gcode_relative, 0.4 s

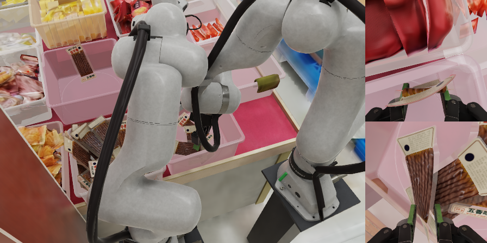R 271 -16 66, -21 28 -94, 52 -78 -35, 30. L 720 -110 189, 29 -23 -93, -30 -94 14, 50. Camera -283 304 1113, 53 -24 -82, -41 -91 0

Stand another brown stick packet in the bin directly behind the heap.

T1 G91 G1 X0.0 Y0.6 Z0.2 A0.0 B0.0 C0.0 S31.0
T2 G91 G1 X-0.3 Y-0.8 Z0.2 A0.0 B0.0 C0.0 S12.4
